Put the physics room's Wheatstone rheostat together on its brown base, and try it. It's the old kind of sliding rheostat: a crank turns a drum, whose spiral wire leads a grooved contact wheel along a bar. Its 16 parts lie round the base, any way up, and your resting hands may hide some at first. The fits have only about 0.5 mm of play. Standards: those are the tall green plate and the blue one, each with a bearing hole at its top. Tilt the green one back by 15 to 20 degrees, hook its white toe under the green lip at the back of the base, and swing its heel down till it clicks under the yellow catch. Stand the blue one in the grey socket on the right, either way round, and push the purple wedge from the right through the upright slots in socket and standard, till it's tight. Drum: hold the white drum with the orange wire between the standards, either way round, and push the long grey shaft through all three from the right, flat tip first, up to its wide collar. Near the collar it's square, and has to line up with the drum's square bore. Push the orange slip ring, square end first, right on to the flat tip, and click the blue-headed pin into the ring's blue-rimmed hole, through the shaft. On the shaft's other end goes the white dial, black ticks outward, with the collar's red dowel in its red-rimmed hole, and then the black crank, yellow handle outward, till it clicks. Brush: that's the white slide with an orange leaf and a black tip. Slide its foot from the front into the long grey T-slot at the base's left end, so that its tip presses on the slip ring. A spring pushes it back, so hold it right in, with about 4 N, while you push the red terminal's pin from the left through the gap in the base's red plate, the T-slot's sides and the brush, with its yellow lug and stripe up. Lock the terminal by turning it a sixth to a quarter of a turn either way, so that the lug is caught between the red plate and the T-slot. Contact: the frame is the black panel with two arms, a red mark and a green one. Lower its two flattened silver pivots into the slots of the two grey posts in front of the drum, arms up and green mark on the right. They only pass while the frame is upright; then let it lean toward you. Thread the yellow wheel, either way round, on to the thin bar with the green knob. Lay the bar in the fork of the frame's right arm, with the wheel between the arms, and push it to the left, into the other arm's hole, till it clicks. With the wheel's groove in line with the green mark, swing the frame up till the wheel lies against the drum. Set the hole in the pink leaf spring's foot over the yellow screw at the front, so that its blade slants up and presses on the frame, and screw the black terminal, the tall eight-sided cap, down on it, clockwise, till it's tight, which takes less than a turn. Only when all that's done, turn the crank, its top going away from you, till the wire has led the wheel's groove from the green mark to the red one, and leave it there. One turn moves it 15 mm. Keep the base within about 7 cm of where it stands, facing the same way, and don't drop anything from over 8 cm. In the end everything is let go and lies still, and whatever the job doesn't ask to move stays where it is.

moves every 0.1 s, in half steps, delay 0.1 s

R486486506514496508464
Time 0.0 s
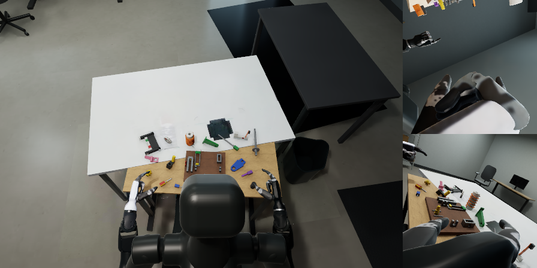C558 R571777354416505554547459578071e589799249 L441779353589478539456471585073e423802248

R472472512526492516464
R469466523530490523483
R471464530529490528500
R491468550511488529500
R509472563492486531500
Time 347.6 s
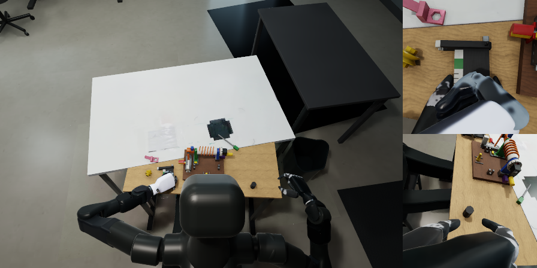C558 R593771346430567524505471596031e619781258 L455814371493588548599500515065e384760304

L487478488494472478500
L490490485491468475460
L497496477490470476460e502544452
L499498475487470476474e507552446
L504502470484468474494
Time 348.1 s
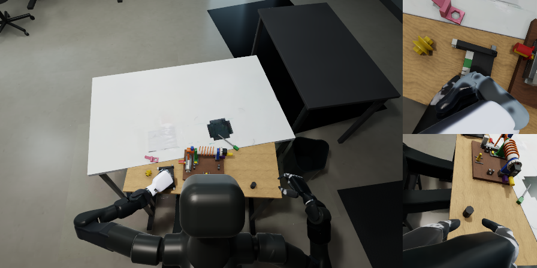C558 R593771346430567524505471596031e619781258 L452808370497590544592485537031e382762298

L503506467482470472500
L504502473485472472500
L498500479485472472500e520552450
L495502479482472472500e523556444
L494508478482472469500
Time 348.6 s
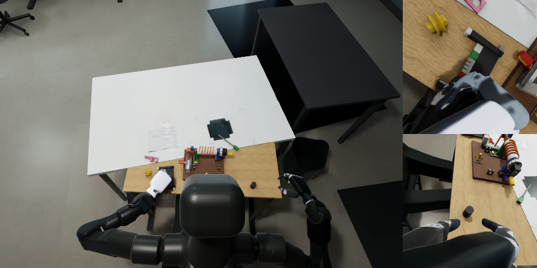C558 R593771346430567524505471596031e619781258 L451806366508594534575472560027e385772289

L492512476482474469500
L488508480482476469500
L487506482482476469500e526542450
L487504485482476472500e533548445
L491508480481476468500
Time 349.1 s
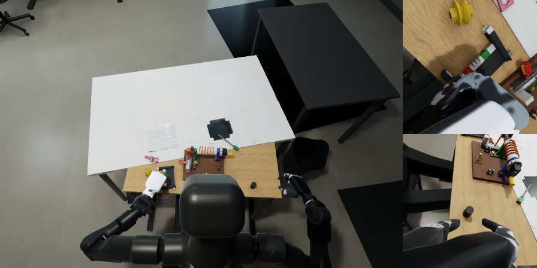C558 R593771346430567524505471596031e619781258 L448806364525593525552465578027e388779280

L492510479479480467500
L485504483481480468500e529532461
L483502486481480471500e536538460
L491506483481480468500
L494508483479482467500
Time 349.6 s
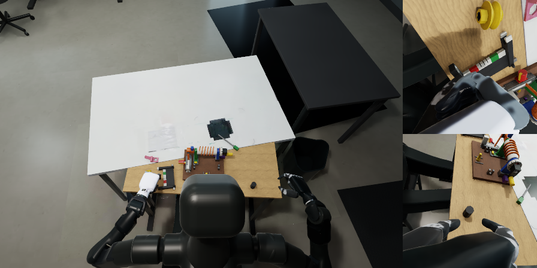C558 R593771346430567524505471596031e619781258 L444806361546587517528468591027e395787271

L490506485478482468500
L486504489478482471500e539534482
L488506489478482471500e551542485
L496508490479482467500
L496510490477484467500
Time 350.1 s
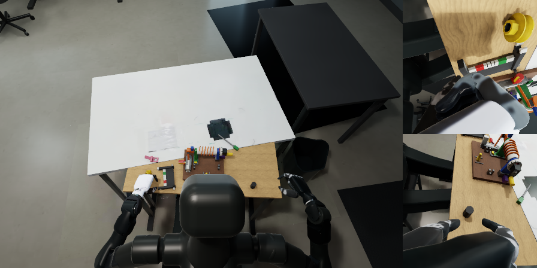C558 R593771346430567524505471596031e619781258 L442807358565575510507480598027e401793268

L490514490478482468500e542532493
L488516492481482471500e555538492
L500514494488488478500
L510514496494496486500
L508514497496496490500e544526498
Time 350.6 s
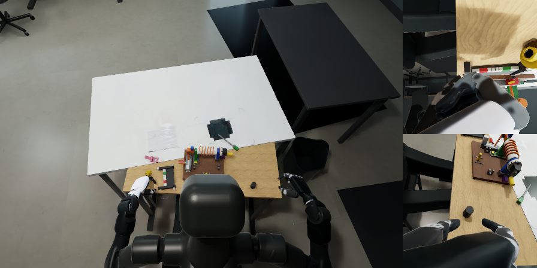C558 R593771346430567524505471596031e619781258 L440810357579561509492494600027e409799266

L507518496496496490500e554530499
L511518497497494489500
L513516498496496490500
L507512496497498494500e544520503
L503506497e537518505
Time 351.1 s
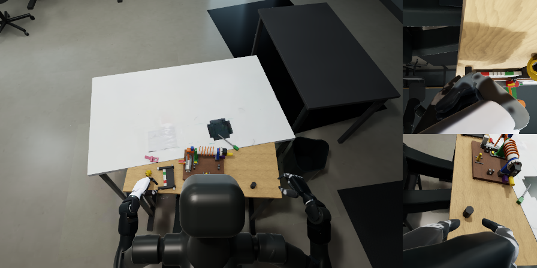C558 R593771346430567524505471596031e619781258 L441813356582556510489498599027e417803266

L506502500
L506502500
hold
hold
hold
L507504501497500500500
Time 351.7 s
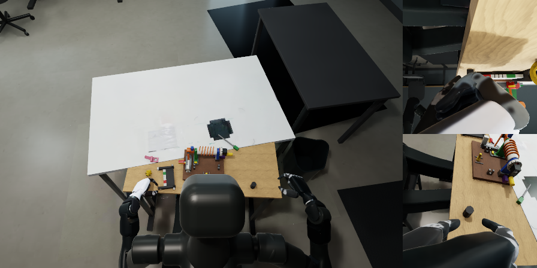C558 R593771346430567524505471596031e619781258 L441814356583555510489499599027e422805266

L514508502
L517508502499498499500e540516510
L516506501497496497500e547518512
L518504504
L520504505
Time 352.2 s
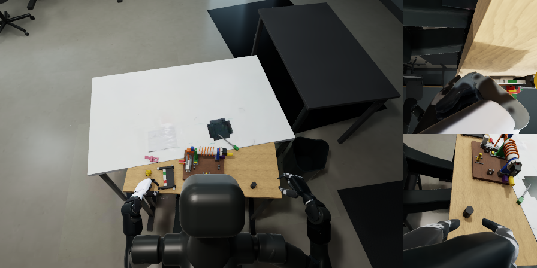C558 R593771346430567524505471596031e619781258 L443816356583555510487501599027e427807267

L516506504
L511504503e523508505
L504502501e518506504
L503498503
hold
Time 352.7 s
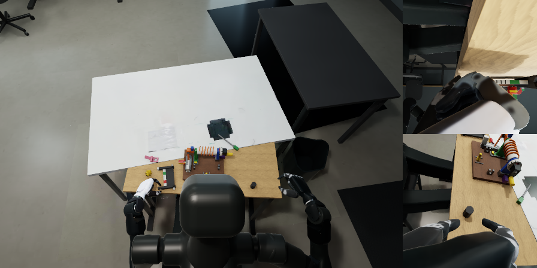C558 R593771346430567524505471596031e619781258 L445817357583555511487501599027e431808268

hold
L500500500500500500477
L500500500500500500477
L500500500500500500495
hold
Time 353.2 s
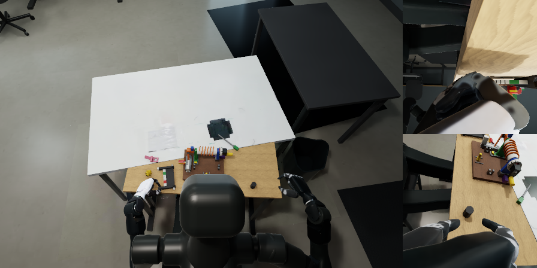C558 R593771346430567524505471596031e619781258 L445817357583554511487501599009e431808269

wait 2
L500482500
L500464500
L499450501
L496446504
L496464504
L497482506e505500513
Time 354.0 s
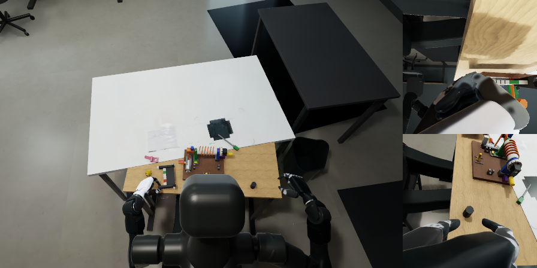C558 R593771346430567524505471596031e619781258 L446809356584554510487502599009e429808272

L497494503e507502507
L499496501
hold
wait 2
L514482508509510511497
L527464518519518521497
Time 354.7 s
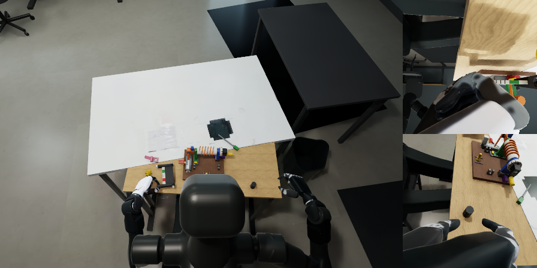C558 R593771346430567524505471596031e619781258 L445808357583555510487501599009e429808274

L536450523523524525497
L532450525523526525497
L528450526523526525497
L526450525523524525497
L529450525525524526497
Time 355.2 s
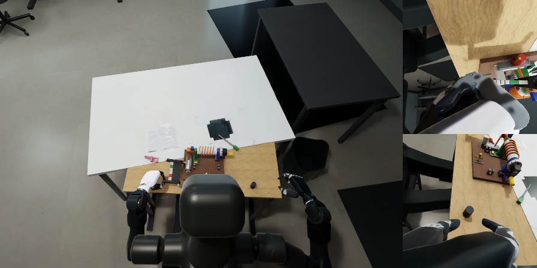C558 R593771346430567524505471596031e619781258 L454797361571570505511482598008e425806282

L529452525523526528497
L529456525522526526497e453470549
L529460525523526525497e449466545
L526468522525526526497
L526472522523526525497
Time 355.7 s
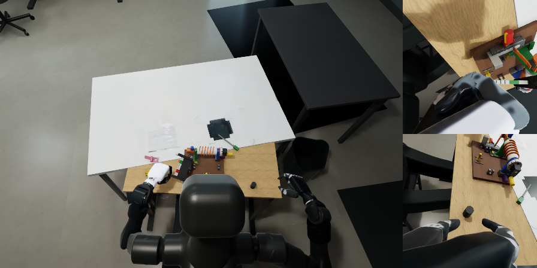C558 R593771346430567524505471596031e619781258 L463789366556583505538469587008e418801293

L530476520522526524497
L530478520522526524497e467466540
L530478520522526524497e464464540
L526480522522526526497
L527478523523524525497
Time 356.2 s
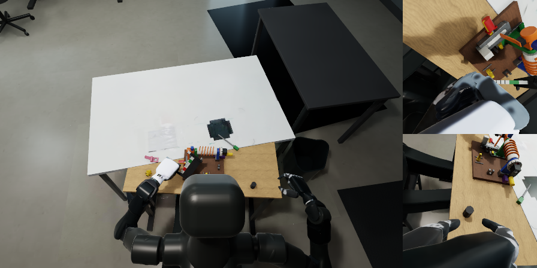C558 R593771346430567524505471596031e619781258 L471784369540591509563465569008e413795301

L530476523525526523497
L533478520523526522497e471454547
L530480523522526524497e466444550
L526484525523526525497
L525482529523524525497
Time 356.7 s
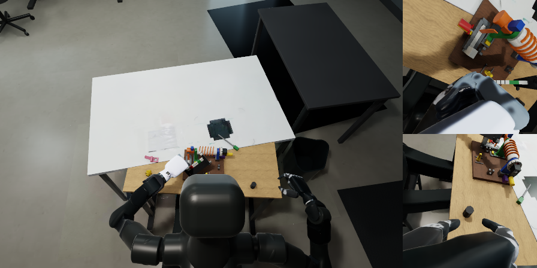C558 R593771346430567524505471596031e619781258 L479781372527595517581468548008e409787310

L533490529523524522497e483448550
L536494532523526522497e481442551
L529500533523526525497
L528498538525524523497
L536500534523526522497e501450548
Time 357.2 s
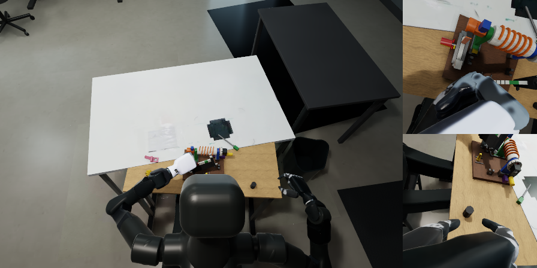C558 R593771346430567524505471596031e619781258 L487781378514594531595478523008e407777321

L536500532522524521497e500444550
L519494524516516515497
L511494527514512514497
L512504522515514517497
L515508519515512517497e498450531
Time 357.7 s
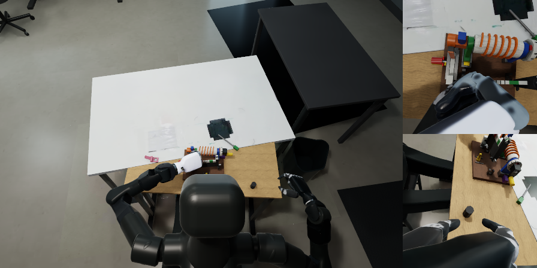C558 R593771346430567524505471596031e619781258 L493783383507590543599491504008e408769329

L509506514510508510497e492452526
L498502514507504507497
L493504516506500506497
L496510510
L499514507503500503497e492470512
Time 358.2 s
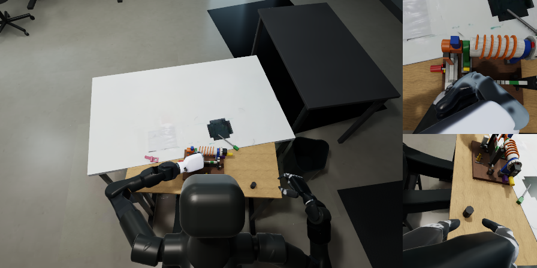C558 R593771346430567524505471596031e619781258 L495786385502588548600499497008e408763333

L499512504e490460513
L494500506
L493494507
L497496506
L497498506
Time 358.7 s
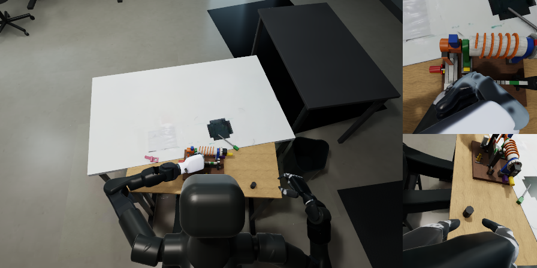C558 R593771346430567524505471596031e619781258 L495788385501587549600500497008e407759334

L499498504
L497498503
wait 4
L499502501501498499497
L494504503
L496506502e496488502
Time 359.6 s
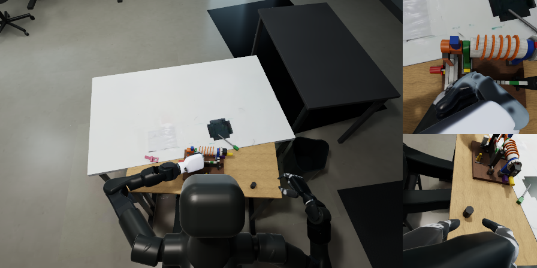C558 R593771346430567524505471596031e619781258 L495787386502587549600499498008e406758334

L496504502e496486504
L496502502
hold
hold
hold
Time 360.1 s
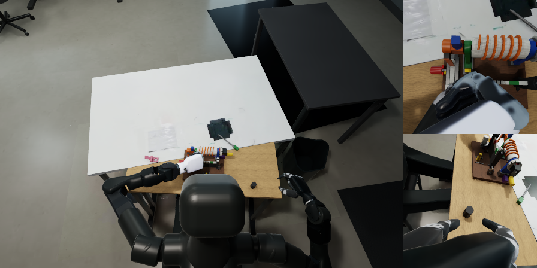C558 R593771346430567524505471596031e619781258 L494788386501587549600500498008e406757335

hold
L500502500500496500497
hold
L500506500
L500510497e499486504
L500512497e497484506
L499510499
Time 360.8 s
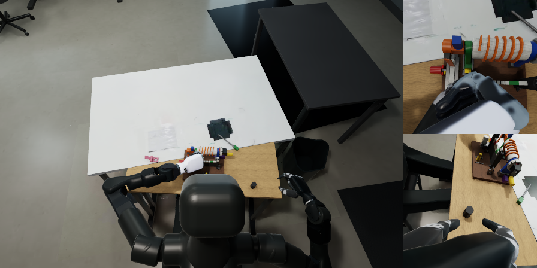C558 R593771346430567524505471596032e619781258 L494789386501587549600499500008e406756335

L499508501
L500514500
L500518500
L500518500
L499520501e501500501
